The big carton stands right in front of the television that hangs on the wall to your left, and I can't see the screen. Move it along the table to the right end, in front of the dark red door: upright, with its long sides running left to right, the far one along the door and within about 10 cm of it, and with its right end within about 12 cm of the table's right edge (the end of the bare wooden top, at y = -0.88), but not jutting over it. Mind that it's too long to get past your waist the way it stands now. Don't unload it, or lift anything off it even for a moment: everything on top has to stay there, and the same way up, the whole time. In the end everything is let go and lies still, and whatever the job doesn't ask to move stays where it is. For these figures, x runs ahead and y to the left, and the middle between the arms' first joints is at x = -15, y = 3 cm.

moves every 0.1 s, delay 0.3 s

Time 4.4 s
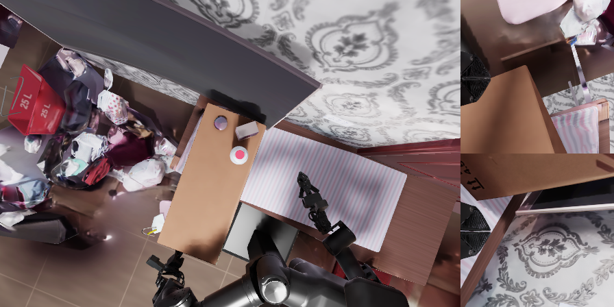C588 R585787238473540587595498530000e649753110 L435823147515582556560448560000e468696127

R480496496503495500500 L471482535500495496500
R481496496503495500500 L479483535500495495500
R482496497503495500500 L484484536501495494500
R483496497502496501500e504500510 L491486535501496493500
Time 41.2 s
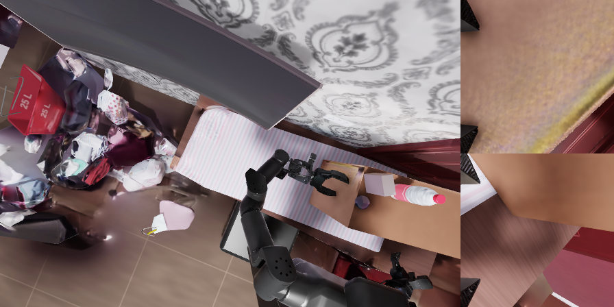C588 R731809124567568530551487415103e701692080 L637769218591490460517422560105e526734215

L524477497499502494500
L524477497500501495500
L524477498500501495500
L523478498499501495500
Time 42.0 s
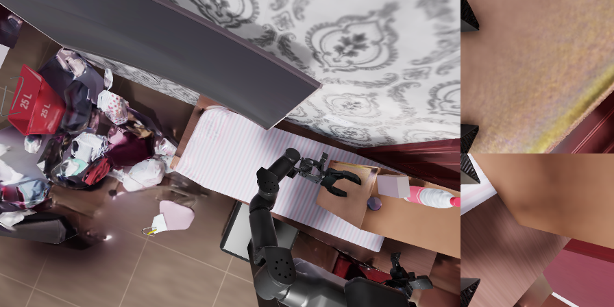C588 R731809124567568530551487415103e701692080 L648765217590488457517420558105e537733216

L516481499499500496500
L515480498499500495500
L514480498499500495500
L513481498499501495500
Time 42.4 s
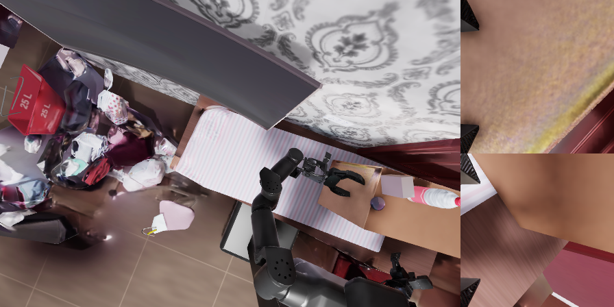C588 R731809124567568530551487415103e701692080 L652764217590489457517420558105e540733216

L511481498499500495500
L510481498499500495500
L508481498499500495500
L507483498499500496500
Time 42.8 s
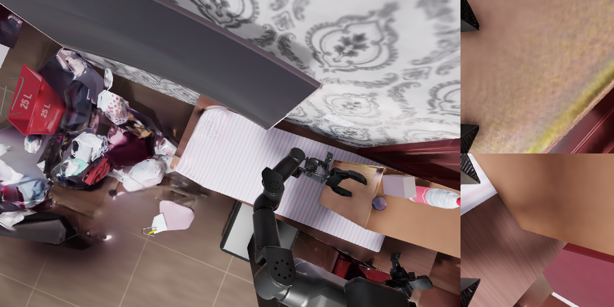C588 R731809124567568530551487415103e701692080 L654764217590489457518420557105e542732216

L508483498499500496500
L507483499498500495500
L507483499498500495500
L507483498499500496500
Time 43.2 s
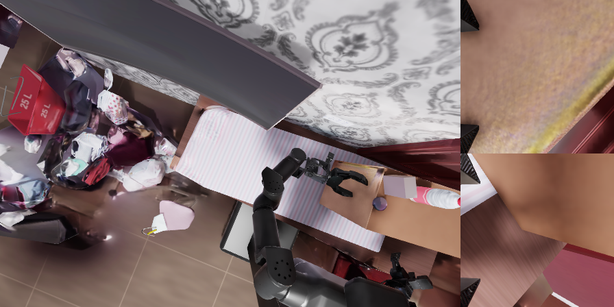C588 R731809124567568530551487415103e701692080 L654763217590489457517419557105e541732216

L508483498499500496500
L507484498498500496500
L507484499498500495500
L507484499498500495500
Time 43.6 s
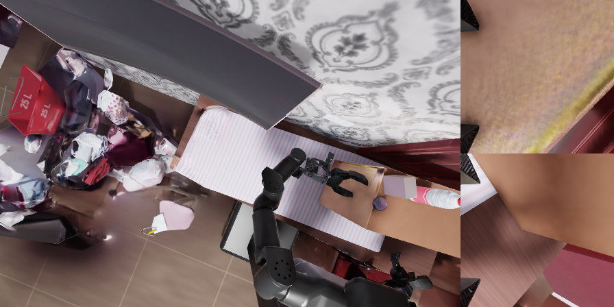C588 R731809124567568530551487415103e701692080 L654763217590489457517419557105e541732216

L507484498499500496500
L508483498499500496500
L507483498499500496500
L507485499499500496500
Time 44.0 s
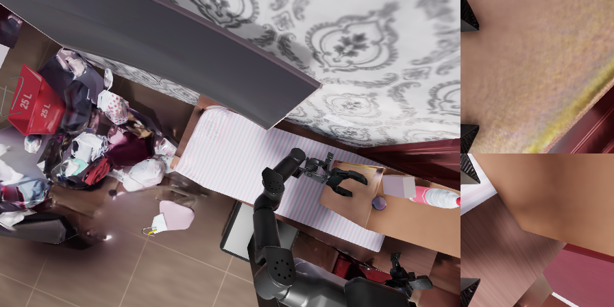C588 R731809124567568530551487415103e701692080 L654764217590488457517420557105e542732216

L506485499498500496500
L507484499498500496500
L508483498499500496500
L507484498499500496500
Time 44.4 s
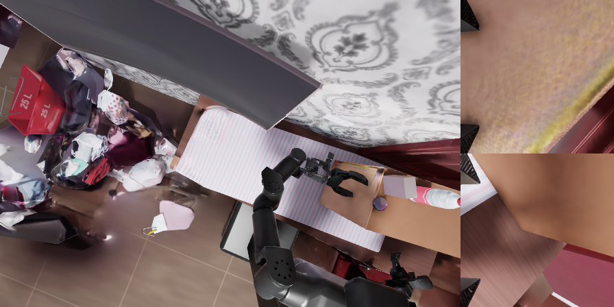C588 R731809124567568530551487415103e701692080 L654763217590489457517419557105e541732216

L507485498499500496500
L506485499498500496500
L506485499498500496500
L507485499499500496500
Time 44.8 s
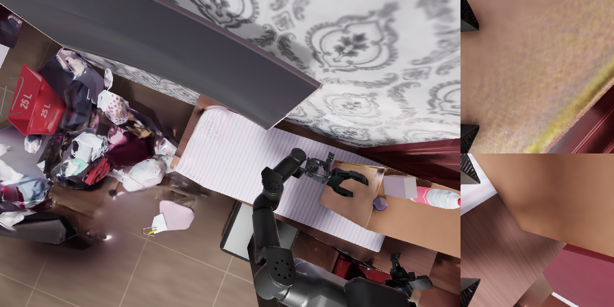C588 R731809124567568530551487415103e701692080 L654763217590489457517419557105e541732216

L507485498499500496500
L507485498499500496500
L507485498499500496500
L507485498498500496500
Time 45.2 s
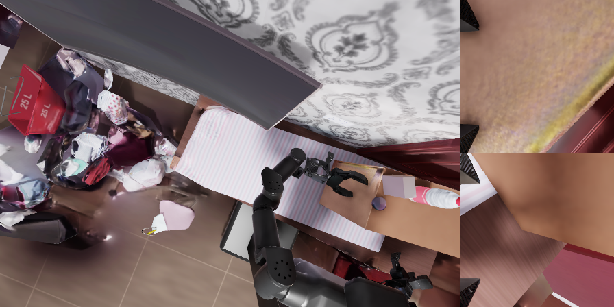C588 R731809124567568530551487415103e701692080 L654763217590489457517420557105e541732216

L507485498498500496500
L509485499500500496500
L511484499501500497500
L514483500501499497500
L515483500500499497500
L516482500500500497500
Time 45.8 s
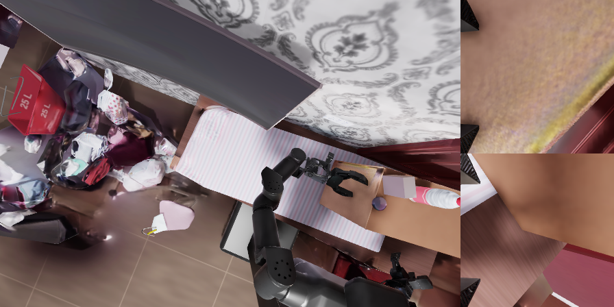C588 R731809124567568530551487415103e701692080 L654763217590489457517419556105e541732216

L518481500500500497500
L523479501500499497500
L524478499500500496500
L525476497500501496500e517501496
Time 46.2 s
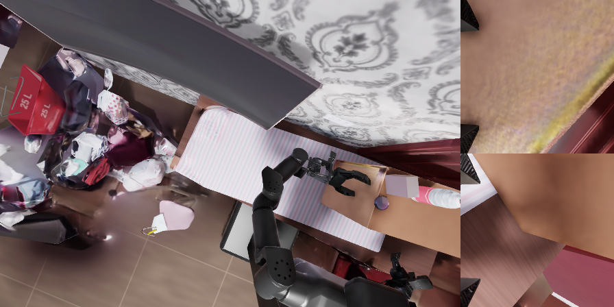C588 R731809124567568530551487415103e701692080 L657763218590491458518418555105e541732216

L526475496499500496500e516502495
L527474497499499496500
L526474495499500496500
L526472496499501496500
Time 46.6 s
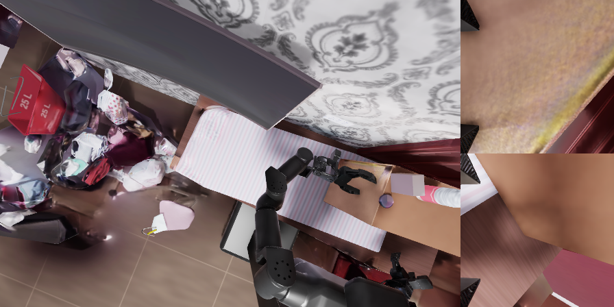C588 R731809124567568530551487415103e701692080 L663762220591495459519417553105e545731216

L526472495499501496500
L520474494499501496500e513501495
L518475493499501495500e512503494
L518475493498501495500
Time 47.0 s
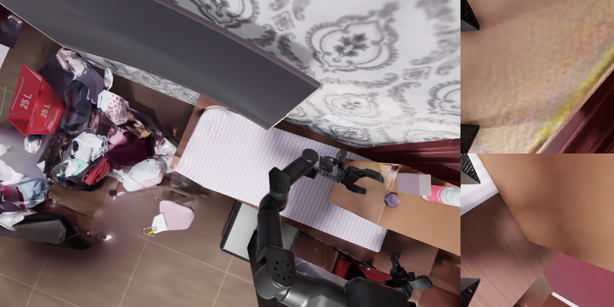C588 R731809124567568530551487415103e701692080 L670760221592497461520418553105e548731216

L519476493498501496500
L516476493499501495500
L514477494499501495500
L515477494499501495500
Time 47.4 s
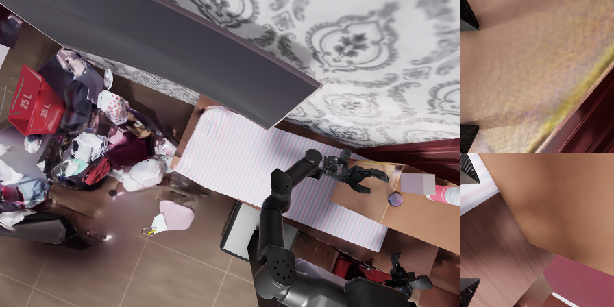C588 R731809124567568530551487415103e701692080 L674759222592498461521418553105e551731215

L516476494499501496500e510501495
L514477494499501496500e508503494
L513477494498500495500
L513478493498500495500
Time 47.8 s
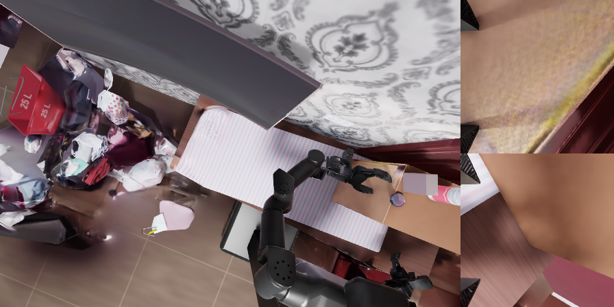C588 R731809124567568530551487415103e701692080 L676758222592499461522418553105e553731214

L512478493499501495500
L510479493499501495500
L509479493499501495500
L509479493499501495500
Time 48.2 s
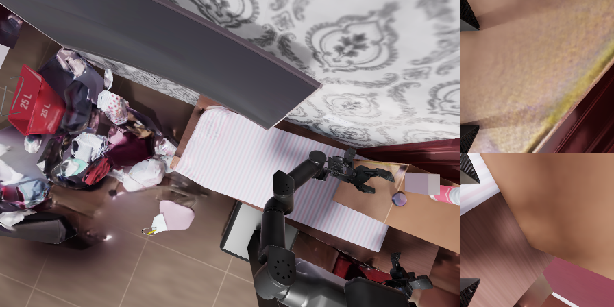C588 R731809124567568530551487415103e701692080 L678758222592500462522418553105e554731213

L508480493499501495500
L508480493499501495500
L507480493499501495500
L507480494499501495500
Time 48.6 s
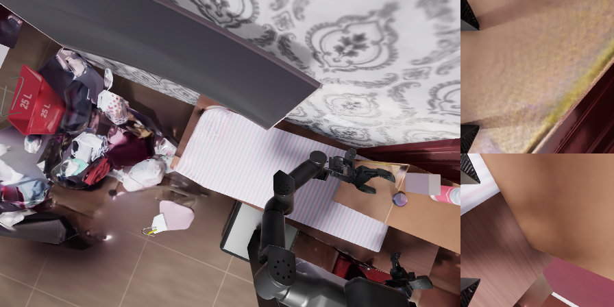C588 R731809124567568530551487415103e701692080 L679757222592500462522418553105e554731213

L507480494499501495500
L507480494499501495500
L505483495499501495500
L504487497499501496500
L502492498499501498500
L500497499500500499500
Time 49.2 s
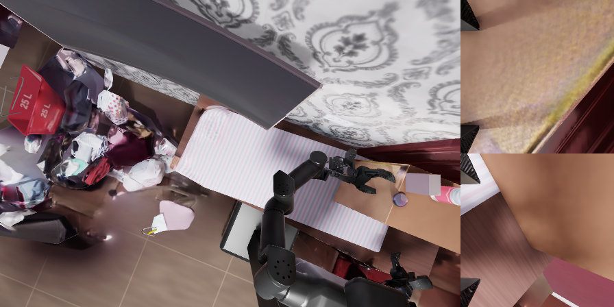C588 R731809124567568530551487415103e701692080 L679757222592500462522418553105e554731213

L498502501500500500500
L496506502500500501500
L492504504501500500500
L488501505502501499500
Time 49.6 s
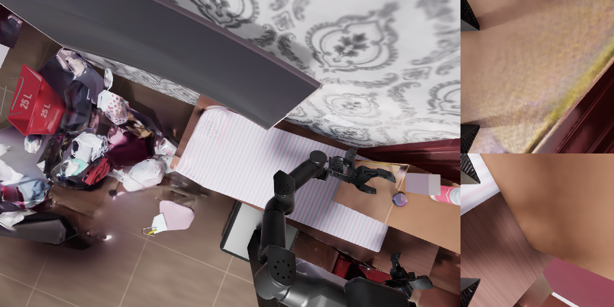C588 R731809124567568530551487415103e701692080 L678757222592499461521418553105e555731213

L477502506
L469502507502501499500
L460503505502501498500e473509499
L457503506503501497500e472508498
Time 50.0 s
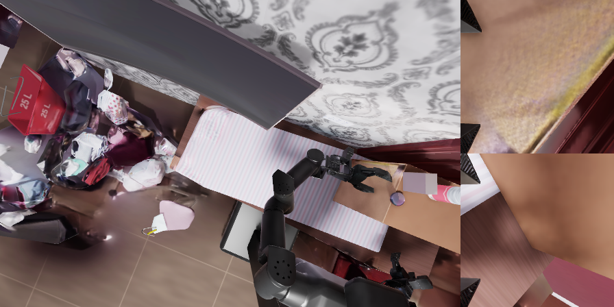C588 R731809124567568530551487415103e701692080 L674757223592499461521417551104e553731214

L458502505502501497500
L461503506502501498500
L470501504
L479502503501500499500
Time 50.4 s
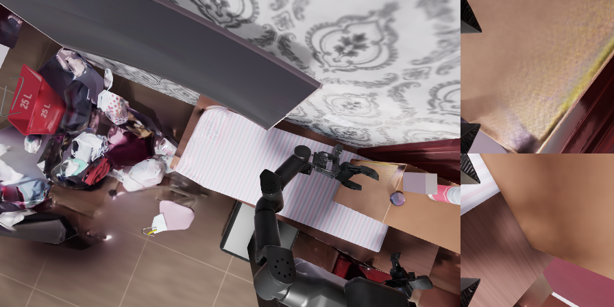C588 R731809124567568530551487415103e701692080 L659758225591497458519414548103e543733215

L489501501
L496501501
hold
hold
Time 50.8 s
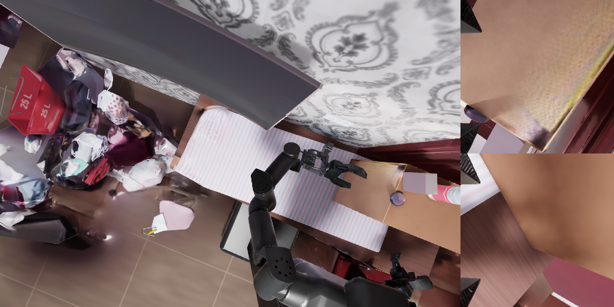C588 R731809124567568530551487415103e701692080 L649758227590496457518413546103e536733215

hold
hold
hold
hold
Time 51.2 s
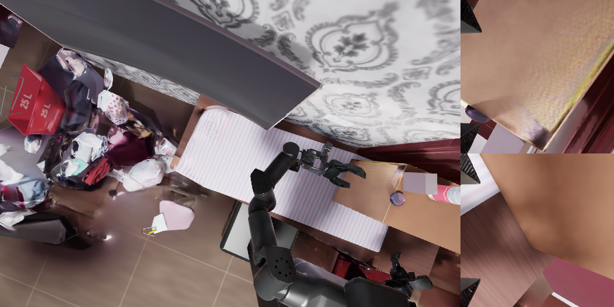C588 R731809124567568530551487415103e701692080 L648758227590496457518413546103e536733215

hold
hold
hold
hold
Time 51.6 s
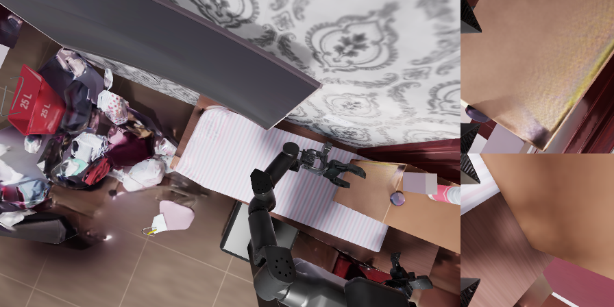C588 R731809124567568530551487415103e701692080 L648758227590496457517413546103e536733215

hold
hold
hold
hold
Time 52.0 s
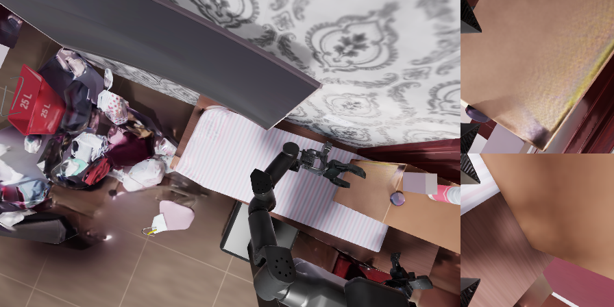C588 R731809124567568530551487415103e701692080 L648758227590496457517413546103e536733215

done
